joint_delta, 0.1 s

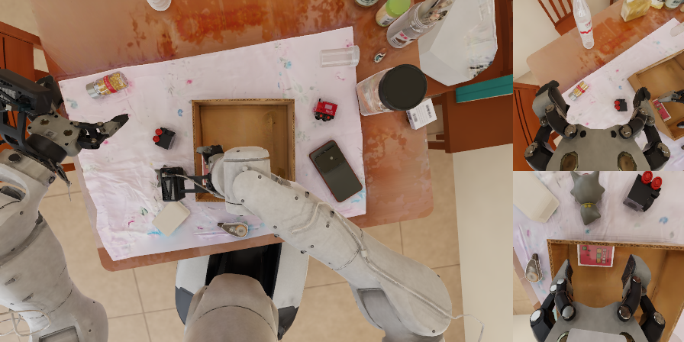R joints -28 -87 12 -72 -39 -38 63, 347 147 70, -11 43 -90, 97 24 -1, 92. L joints 87 -74 -112 -118 58 -25 -64, 459 353 213, 79 -19 -58, -25 -97 -3, 120. Camera 444 44 706, -13 -2 -99, 18 -98 0

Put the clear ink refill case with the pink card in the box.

R530450500600488420466459
